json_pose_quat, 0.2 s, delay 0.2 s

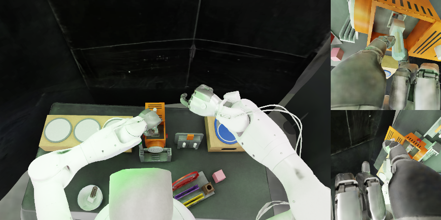R 533 -149 438, 76 15 -63, -17 -89 -42, 46, tips -52 -67 200, -49 -123 200, -26 -78 97, -6 -80 91, 13 -87 80. L 519 3 167, 16 -4 -99, 90 -40 16, 20, tips -44 81 193, -43 109 193, -25 78 97, -4 81 92, 15 85 82. Camera 48 -43 1220, 48 0 -88, 4 -100 2
{"right": {"position": [0.533, -0.149, 0.438], "rotation": [0.162, -0.888, 0.170, -0.396], "gripper": 0.046, "thumb": [-0.052, -0.067, 0.200], "index": [-0.049, -0.123, 0.200], "middle": [-0.026, -0.078, 0.097], "ring": [-0.006, -0.080, 0.091], "little": [0.013, -0.087, 0.080]}, "left": {"position": [0.519, 0.003, 0.167], "rotation": [0.061, 0.835, 0.544, 0.058], "gripper": 0.020, "thumb": [-0.044, 0.081, 0.193], "index": [-0.043, 0.109, 0.193], "middle": [-0.025, 0.078, 0.097], "ring": [-0.004, 0.081, 0.092], "little": [0.015, 0.085, 0.082]}}

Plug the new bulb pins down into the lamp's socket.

{"right": {"gripper": 0.048, "thumb": [-0.052, -0.068, 0.200]}, "left": {"position": [0.520, 0.002, 0.152], "rotation": [0.051, 0.838, 0.539, 0.063], "gripper": 0.000}}
